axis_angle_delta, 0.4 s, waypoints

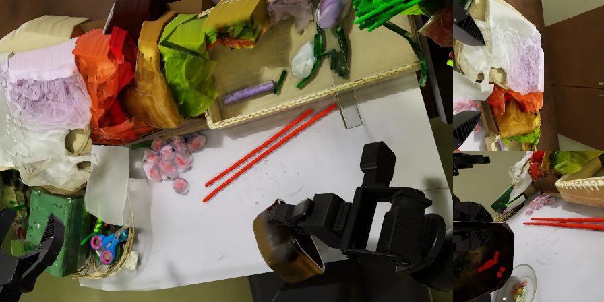R 256 -51 127, 7 87 -48, -67 -32 -67, 5. L 372 331 252, 79 -22 -58, -27 -96 -1, 94. Camera 394 -284 855, -1 37 -93, -24 -90 -36

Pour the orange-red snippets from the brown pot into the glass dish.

right position: 0.3 -0.9 -0.1; rotation: 0.94 0.35 -0.03 4.7; gripper: 0.0
